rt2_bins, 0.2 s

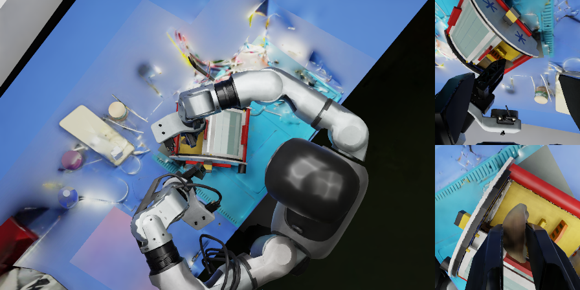R 304 14 121, -4 28 -96, 81 -56 -20, 17. L 244 102 225, 12 -39 -91, 37 87 -32, 73. Camera 130 154 1206, 10 -15 -98, -84 -55 0

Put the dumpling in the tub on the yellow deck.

0 128 128 124 128 128 128 255 128 128 128 128 128 128 26
